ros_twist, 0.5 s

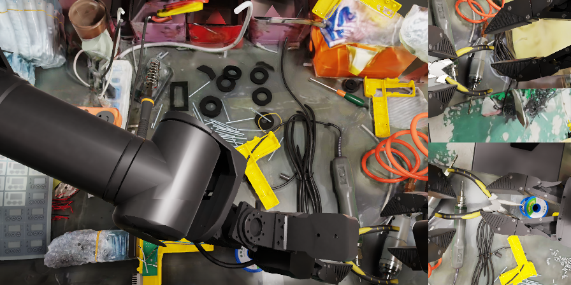R 239 -243 205, 6 20 -98, 98 16 10, 44. L 212 -175 162, 3 -72 -69, -99 7 -11, 39. Camera 161 22 749, 35 2 -94, 5 -100 0

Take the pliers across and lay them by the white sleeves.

right_twist: {linear: {x: 0.000, y: 0.000, z: 0.000}, angular: {x: 0.00, y: 0.00, z: 0.00}}
right_gripper: {position: 0.044}
left_twist: {linear: {x: 0.089, y: 0.089, z: 0.016}, angular: {x: -0.18, y: 0.14, z: 0.22}}
left_gripper: {position: 0.000}
